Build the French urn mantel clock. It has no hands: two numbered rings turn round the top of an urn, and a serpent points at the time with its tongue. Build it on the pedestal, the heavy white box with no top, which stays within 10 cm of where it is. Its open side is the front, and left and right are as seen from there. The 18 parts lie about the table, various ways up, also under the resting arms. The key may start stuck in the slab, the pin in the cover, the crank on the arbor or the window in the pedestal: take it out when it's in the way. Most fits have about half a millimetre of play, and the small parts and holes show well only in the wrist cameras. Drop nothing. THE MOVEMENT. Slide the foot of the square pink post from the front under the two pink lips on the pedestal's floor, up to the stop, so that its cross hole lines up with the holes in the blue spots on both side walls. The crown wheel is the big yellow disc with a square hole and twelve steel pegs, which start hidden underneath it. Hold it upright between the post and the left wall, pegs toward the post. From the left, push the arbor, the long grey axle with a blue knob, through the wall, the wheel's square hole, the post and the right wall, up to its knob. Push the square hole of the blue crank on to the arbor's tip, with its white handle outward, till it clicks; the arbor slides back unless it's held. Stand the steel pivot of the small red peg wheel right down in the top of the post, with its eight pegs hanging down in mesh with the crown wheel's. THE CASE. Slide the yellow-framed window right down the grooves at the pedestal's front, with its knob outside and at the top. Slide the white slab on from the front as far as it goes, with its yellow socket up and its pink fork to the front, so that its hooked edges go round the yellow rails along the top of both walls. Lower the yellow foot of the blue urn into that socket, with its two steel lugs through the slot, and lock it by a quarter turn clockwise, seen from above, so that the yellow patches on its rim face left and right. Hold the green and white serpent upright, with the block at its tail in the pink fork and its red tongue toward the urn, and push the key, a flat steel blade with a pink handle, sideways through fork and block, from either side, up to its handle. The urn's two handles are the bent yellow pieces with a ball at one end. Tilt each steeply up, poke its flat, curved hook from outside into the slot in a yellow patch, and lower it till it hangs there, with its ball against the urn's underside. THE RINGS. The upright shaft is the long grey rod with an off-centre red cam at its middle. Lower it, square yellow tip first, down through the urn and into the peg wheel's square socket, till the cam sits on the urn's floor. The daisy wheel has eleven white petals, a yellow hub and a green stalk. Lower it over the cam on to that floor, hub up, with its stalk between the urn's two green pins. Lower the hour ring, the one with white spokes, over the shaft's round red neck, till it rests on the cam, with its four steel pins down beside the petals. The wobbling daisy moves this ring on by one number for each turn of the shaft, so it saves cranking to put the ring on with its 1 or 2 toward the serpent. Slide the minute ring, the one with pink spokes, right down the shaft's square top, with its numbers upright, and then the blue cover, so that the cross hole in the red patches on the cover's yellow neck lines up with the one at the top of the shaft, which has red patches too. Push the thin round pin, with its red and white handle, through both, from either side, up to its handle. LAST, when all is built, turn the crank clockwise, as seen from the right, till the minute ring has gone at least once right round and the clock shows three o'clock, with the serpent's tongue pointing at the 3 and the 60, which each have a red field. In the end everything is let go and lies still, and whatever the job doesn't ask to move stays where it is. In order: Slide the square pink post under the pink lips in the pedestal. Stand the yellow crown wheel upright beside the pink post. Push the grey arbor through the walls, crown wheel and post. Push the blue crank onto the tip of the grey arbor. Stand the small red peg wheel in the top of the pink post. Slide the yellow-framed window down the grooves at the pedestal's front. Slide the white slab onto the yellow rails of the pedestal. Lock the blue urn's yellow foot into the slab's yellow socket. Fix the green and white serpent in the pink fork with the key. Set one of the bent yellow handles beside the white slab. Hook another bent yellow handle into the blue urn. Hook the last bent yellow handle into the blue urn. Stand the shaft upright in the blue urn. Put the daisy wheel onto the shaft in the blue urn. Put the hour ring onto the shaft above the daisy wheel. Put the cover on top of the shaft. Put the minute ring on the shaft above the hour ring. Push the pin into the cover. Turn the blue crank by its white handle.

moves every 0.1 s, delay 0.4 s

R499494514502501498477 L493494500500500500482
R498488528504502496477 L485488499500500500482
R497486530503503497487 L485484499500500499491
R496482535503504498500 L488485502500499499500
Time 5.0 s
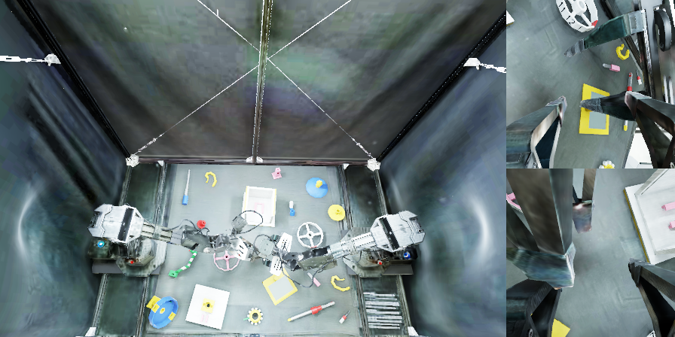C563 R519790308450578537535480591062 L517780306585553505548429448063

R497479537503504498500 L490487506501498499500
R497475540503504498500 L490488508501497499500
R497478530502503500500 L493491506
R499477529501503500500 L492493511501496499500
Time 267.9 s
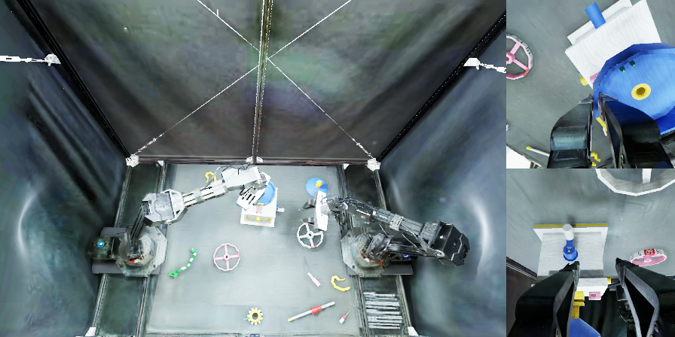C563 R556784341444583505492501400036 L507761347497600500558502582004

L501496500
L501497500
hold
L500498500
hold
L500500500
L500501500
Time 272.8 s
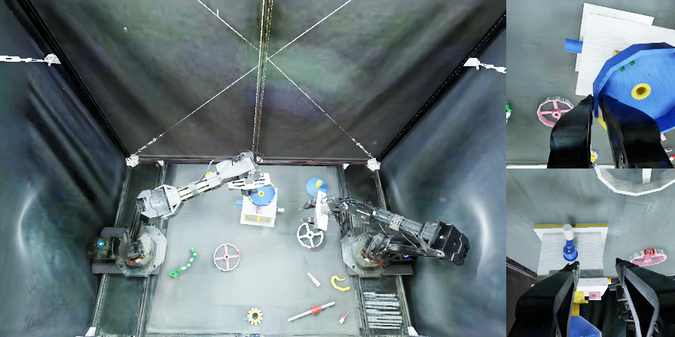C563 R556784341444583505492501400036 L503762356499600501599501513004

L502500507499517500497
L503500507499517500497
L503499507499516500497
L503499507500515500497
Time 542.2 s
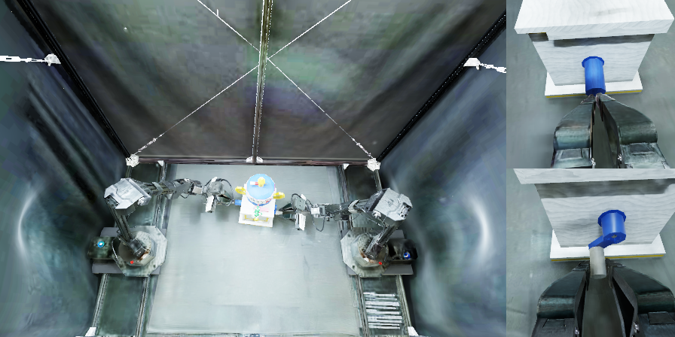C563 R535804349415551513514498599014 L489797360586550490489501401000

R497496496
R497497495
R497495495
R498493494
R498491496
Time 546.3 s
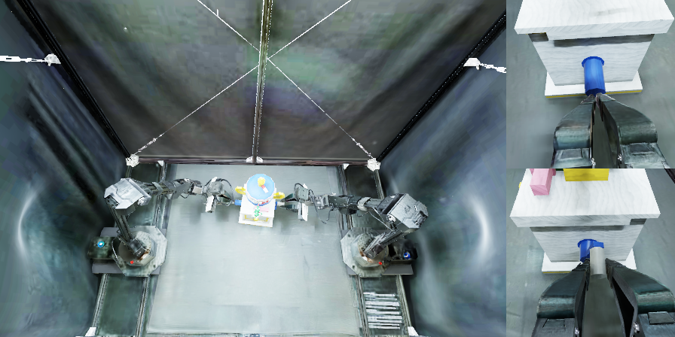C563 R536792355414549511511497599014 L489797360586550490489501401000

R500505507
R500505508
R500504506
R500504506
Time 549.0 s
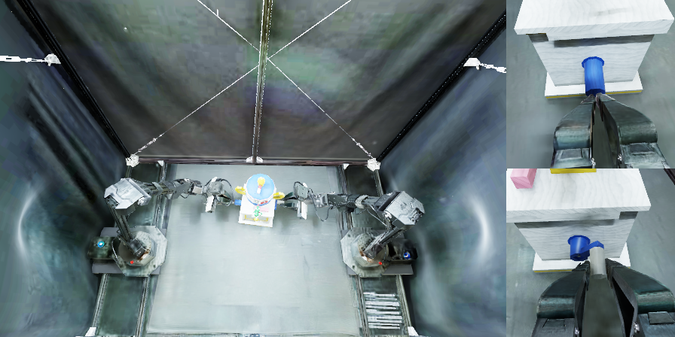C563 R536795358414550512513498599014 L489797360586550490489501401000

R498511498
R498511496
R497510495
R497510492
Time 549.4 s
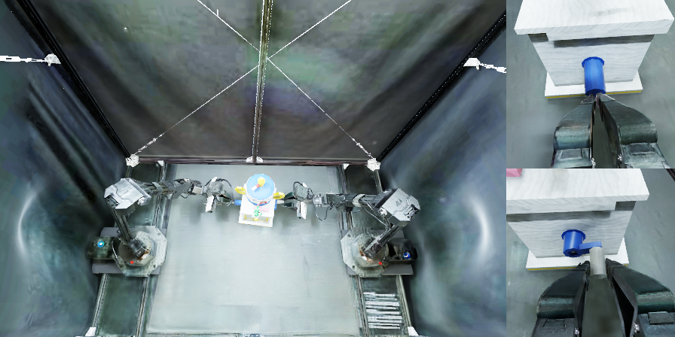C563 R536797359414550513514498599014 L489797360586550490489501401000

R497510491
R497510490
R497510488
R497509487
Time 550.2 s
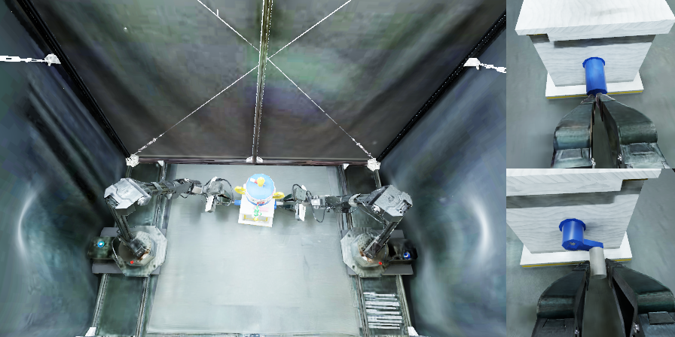C563 R536802359414549515516497599014 L489797360586550491489501401000

R500508487498497499490
R499506488498497499490
R500505489499497498490
R500506489499497498490
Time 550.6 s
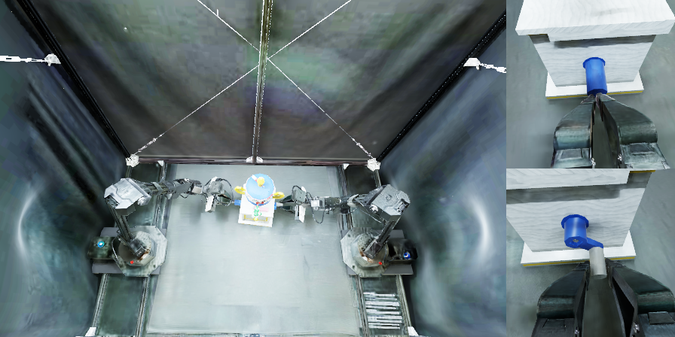C563 R535803358414549516516497599014 L489797360586550491489501401000

R500506489499497498490
R500505490499497499490
R500505490499497499490
R500505491
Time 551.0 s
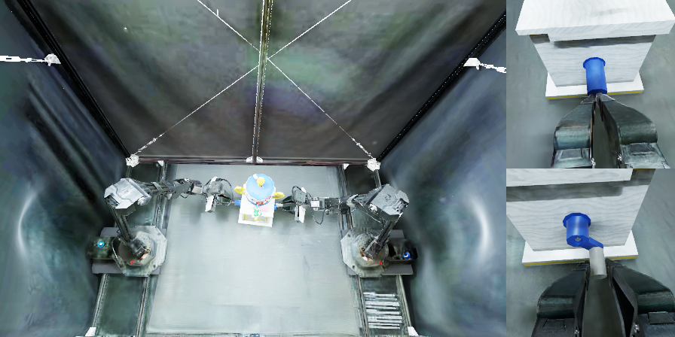C563 R535804358414549515516497599014 L489797360586550491489501401000

R501503494
R501501497
hold
R501499502
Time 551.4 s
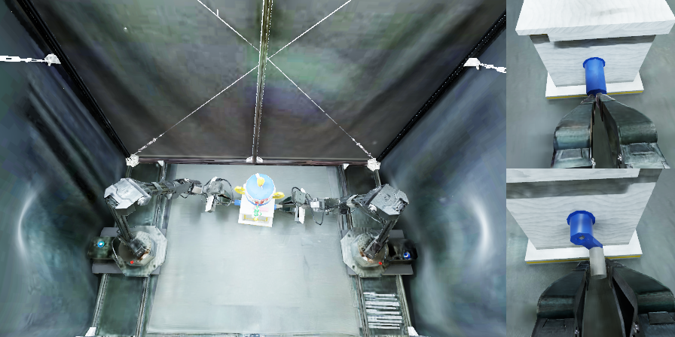C563 R535804356414550514514498599014 L489797360586550491489501401000

R501499503
R502500502
R501499502
R501499503
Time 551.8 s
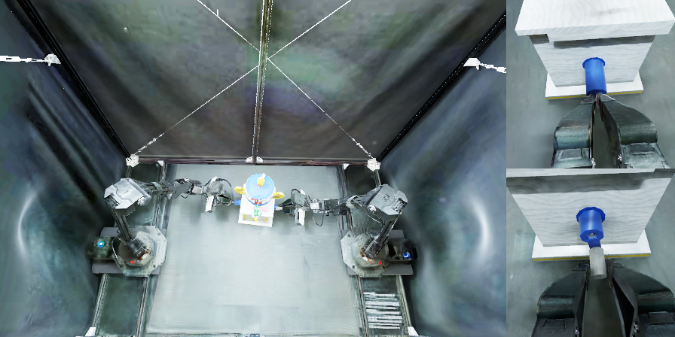C563 R535805354414550512513498599014 L489797360586550491489501401000

R501500502
R501499502
R501499502
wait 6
R500499503
R500499505
R500500505
R499499506
R499498507
R499497507
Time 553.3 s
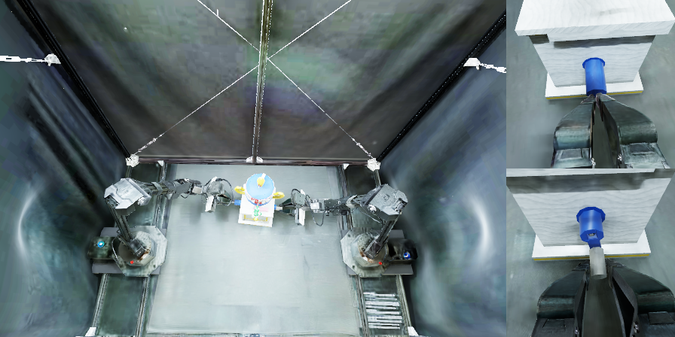C563 R535805354414550512512498599014 L489797360586550491489501401000

R499497507
R499498506
R499498506
R499498506
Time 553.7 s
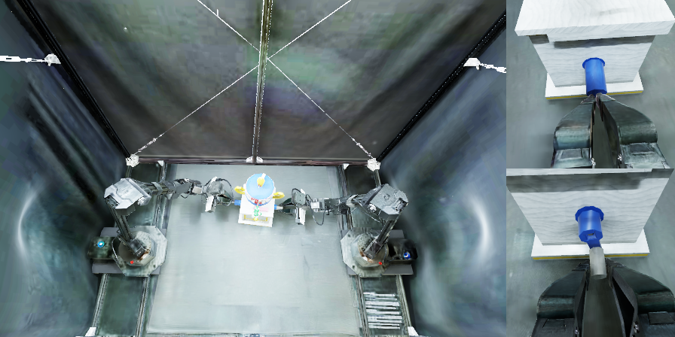C563 R535805355414550511512498599014 L489797360586550491489501401000

R499498506
R498497505
R498498502
hold
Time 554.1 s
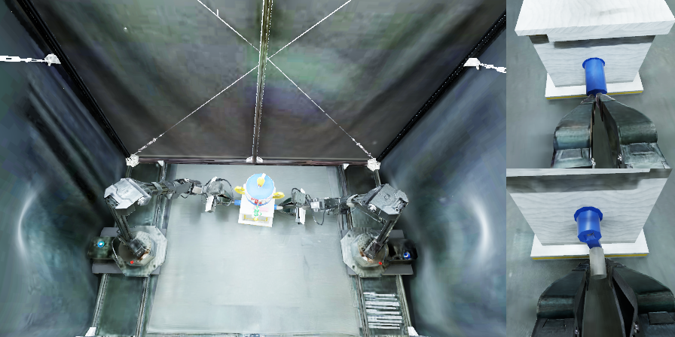C563 R536805355414550511512498599014 L489797360586550491489501401000

hold
hold
R499499501
R499498503
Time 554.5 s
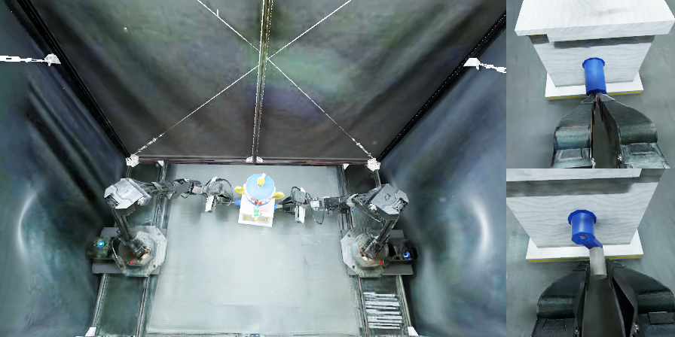C563 R535804357414550512513498599014 L489797360586550490489501401000

R500498503
R500497504
R500497503
R500497503
R500498503
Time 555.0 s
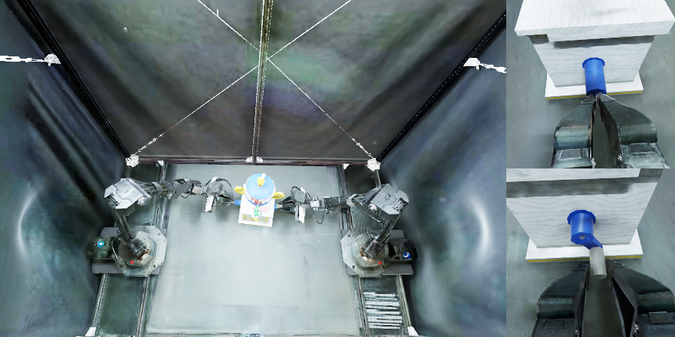C563 R535804357414550512513498599014 L489797360586550490489501401000

R499498502
R500498502
hold
R499498502
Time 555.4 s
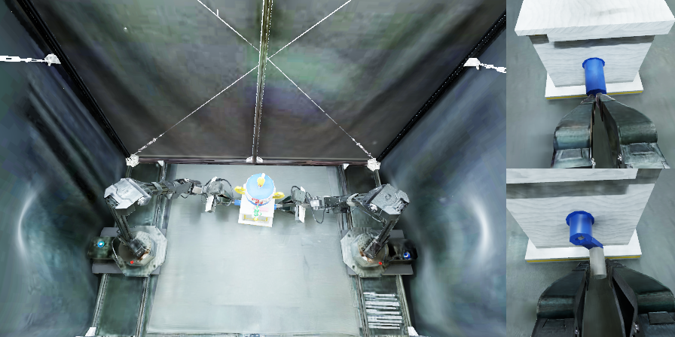C563 R535804357414550512512498599014 L489797360586550490489501401000

hold
hold
hold
hold
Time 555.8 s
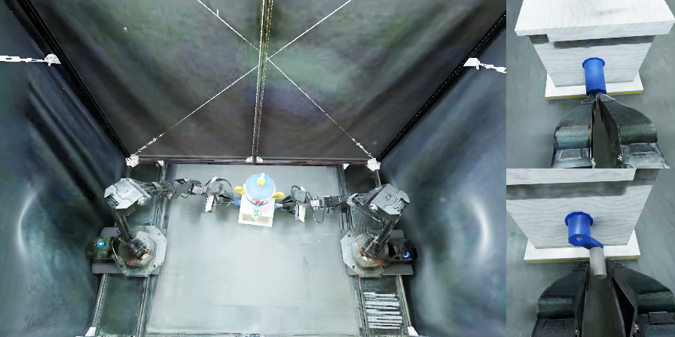C563 R535804357414550512513498599014 L489797360586550491489501401000

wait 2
R499501499
R499501498
R499501497
R499502497
R499502497500500500522
R499502497499500500522
R500503496499499499516
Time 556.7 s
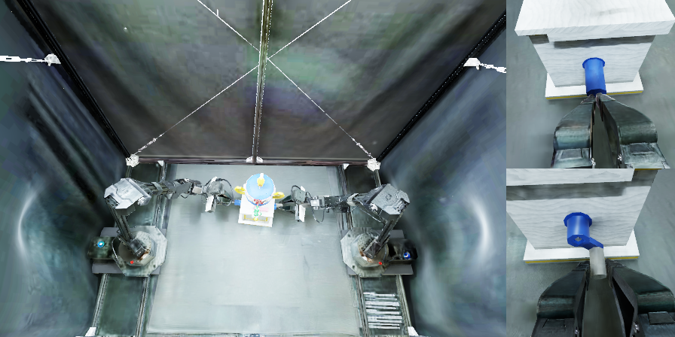C563 R535804358414550512513498599014 L489797360586550491489501401000

R502505495
R503505495
R503505495
R502505495
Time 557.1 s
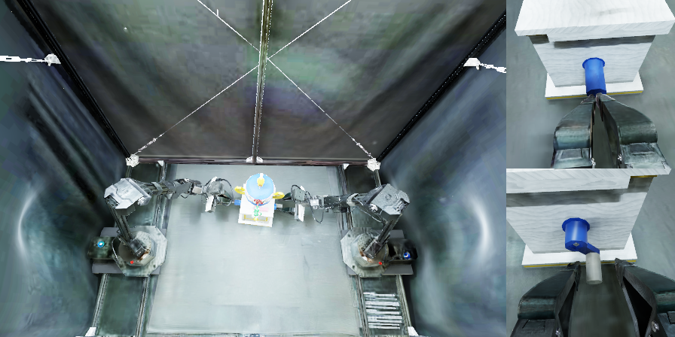C563 R534803358414549513514498599034 L489797360586550491489501401000

R502503497
R502504497
R502503498
R501502499
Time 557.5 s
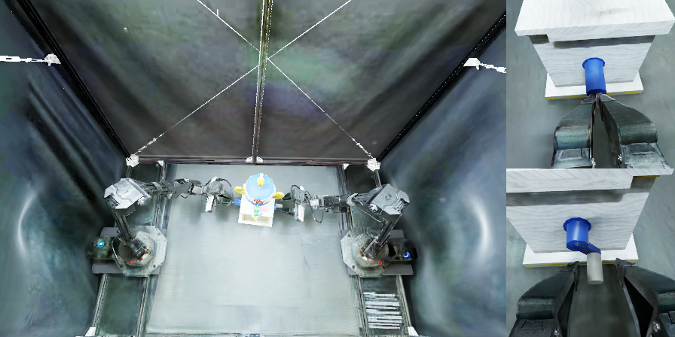C563 R534803358414549512513498599035 L489797360586550491489501401000

R514498497 L487496502
R528493497 L474492503
R536483498 L465483507
R537477500 L462479510500498499500
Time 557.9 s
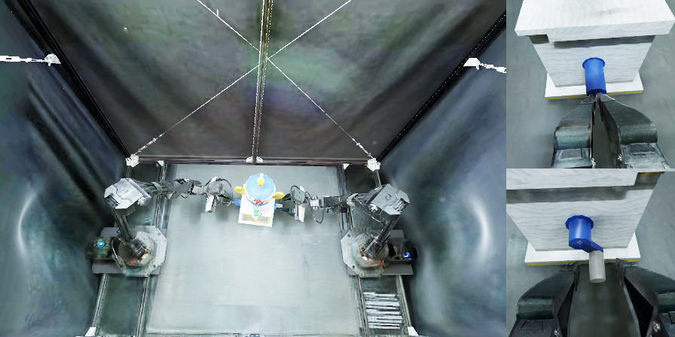C563 R535803357414550512512498599035 L489797360586550491489501401000

R534470498 L464470508
R533465496 L464463506
R522476498 L476474504
R511489500 L488489503
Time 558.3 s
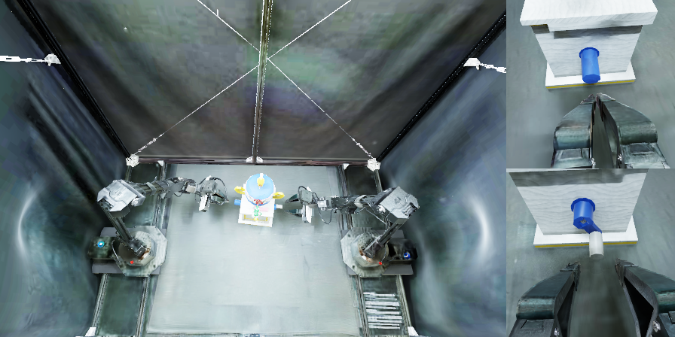C563 R544801356415551511512499599035 L481794360586550490488500401000

R503499499 L495499501
L498500500
L498499501
L498499502
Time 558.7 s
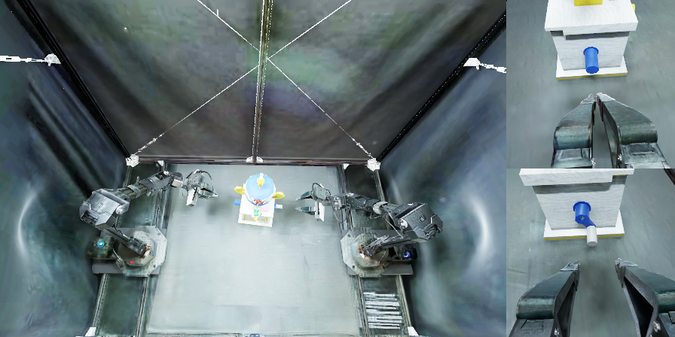C563 R553791355414550512513498599035 L471783362587549490489500401000

L498500501
L498500502
L499500501
hold
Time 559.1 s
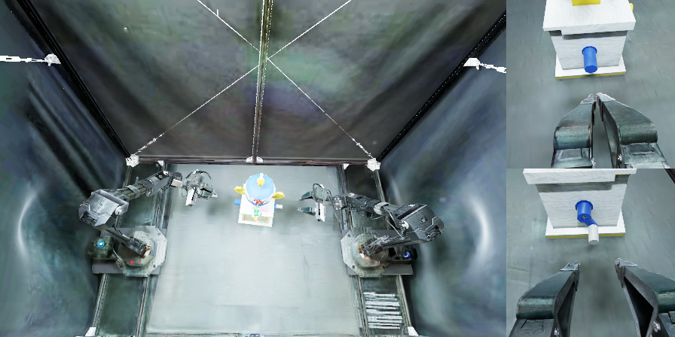C563 R554791354414550511512498599035 L471783362586549490488501401000

R500500502
hold
hold
hold
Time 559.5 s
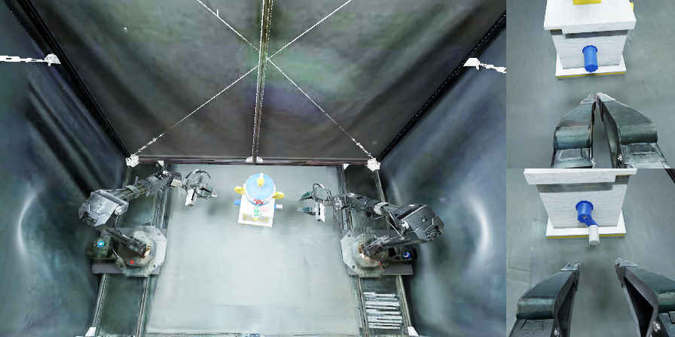C563 R554791354414550511512498599035 L471783362586549490489500401000

hold
hold
hold
hold
L500500501500500500536
L500500500500500500536
L500499500500500500526
L500500500500500500506
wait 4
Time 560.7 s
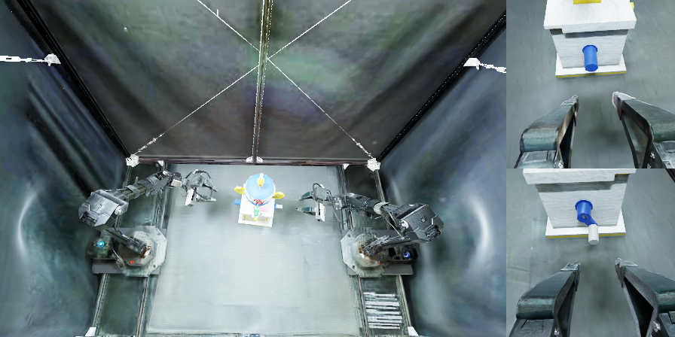C563 R554791355414550511512498599035 L471783362586549490489500401035

hold
hold
hold
hold
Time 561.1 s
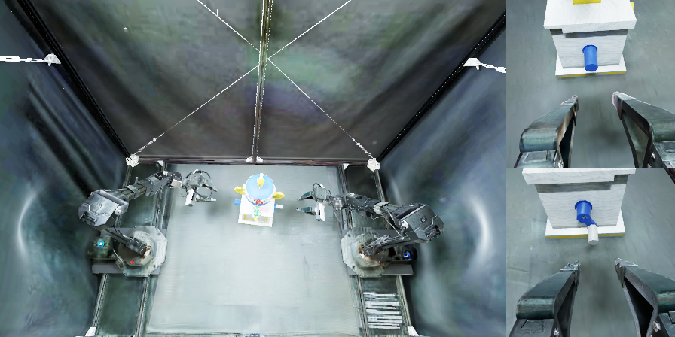C563 R554791355414550512512498599035 L471783362586549490489500401036

hold
hold
hold
hold
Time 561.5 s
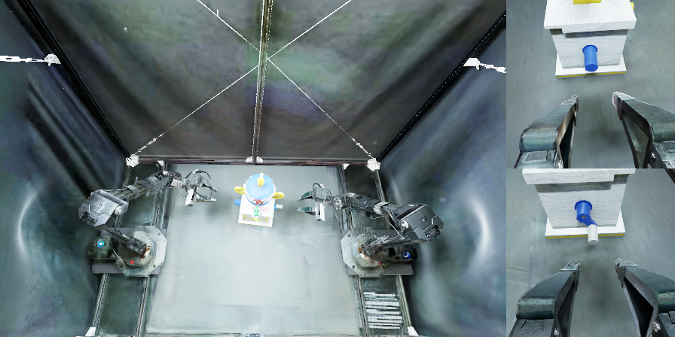C563 R554791355414550512512498599035 L471783362586549490489500401036

hold
hold
hold
hold
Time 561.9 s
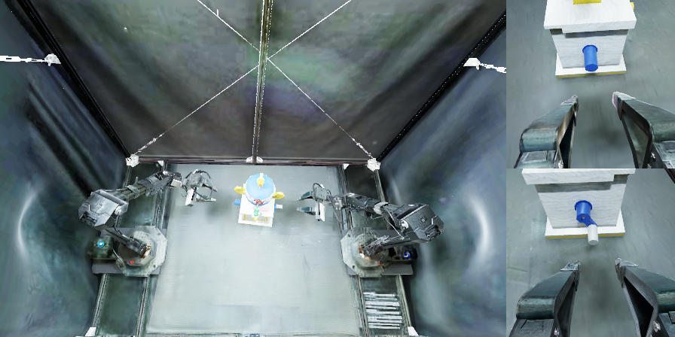C563 R554791355414550512512498599035 L470783362586549490489500401036

done
